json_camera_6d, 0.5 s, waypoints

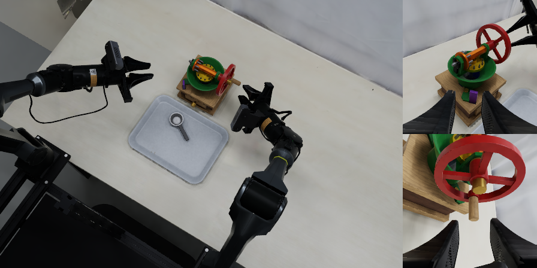R 124 -115 1258, -41 -65 64, 32 -76 -56, 29. L -150 -172 1210, 89 -14 44, 28 91 -29, 26. Camera 1307, 0 -31 -95
{"right": {"position": [0.124, -0.115, 1.258], "rotation": [-0.851, 0.023, -0.525, 0.325, -0.762, -0.560], "gripper": 0.029}, "left": {"position": [-0.150, -0.172, 1.210], "rotation": [0.360, -0.385, -0.850, 0.284, 0.913, -0.293], "gripper": 0.026}}

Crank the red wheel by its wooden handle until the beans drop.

{"done": true}
